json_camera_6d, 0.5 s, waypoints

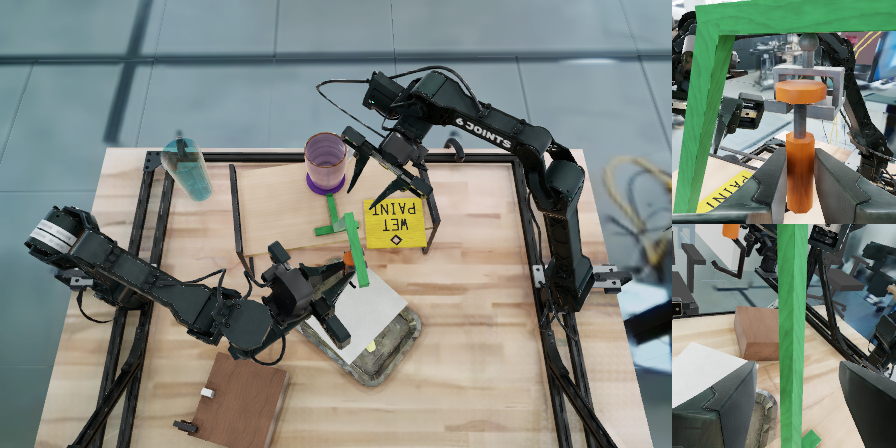R 47 -50 880, -59 80 -6, -81 -59 -2, 44. L 16 72 769, 80 -54 27, 61 72 -35, 14. Camera 1072, -1 -43 -91
{"right": {"position": [0.047, -0.050, 0.880], "rotation": [0.053, -0.039, -0.998, -0.805, -0.593, -0.020], "gripper": 0.044}, "left": {"position": [0.016, 0.072, 0.769], "rotation": [0.006, -0.441, -0.898, 0.605, 0.716, -0.347], "gripper": 0.014}}

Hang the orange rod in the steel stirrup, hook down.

{"right": {"position": [0.047, -0.050, 0.880], "rotation": [0.053, -0.039, -0.998, -0.805, -0.593, -0.020], "gripper": 0.045}, "left": {"position": [0.022, 0.071, 0.769], "rotation": [0.001, -0.438, -0.899, 0.605, 0.716, -0.348], "gripper": 0.000}}
